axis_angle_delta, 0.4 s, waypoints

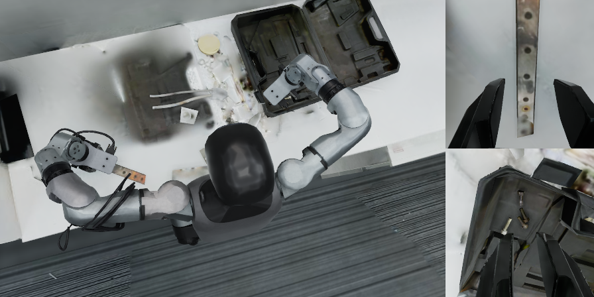R 272 -241 128, -1 -1 -100, 87 49 -1, 18. L 163 325 82, -13 -18 -98, -84 54 1, 42. Camera 0 133 1023, 14 -17 -97, -20 -97 14

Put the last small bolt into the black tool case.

done
